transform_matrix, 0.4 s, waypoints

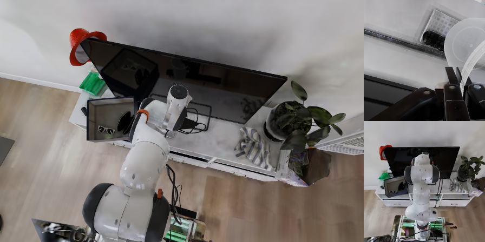R 563 17 312, -4 10 -99, -38 92 10, 5. Camera 253 -111 1329, 30 8 -95, 27 -96 0
matrix: -0.923 -0.383 -0.038 0.563 -0.385 0.918 0.098 0.017 -0.002 0.105 -0.994 0.312; gripper: 0.005

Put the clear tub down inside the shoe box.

matrix: -0.985 -0.170 -0.025 0.550 -0.172 0.980 0.096 0.187 0.008 0.099 -0.995 0.311; gripper: 0.000
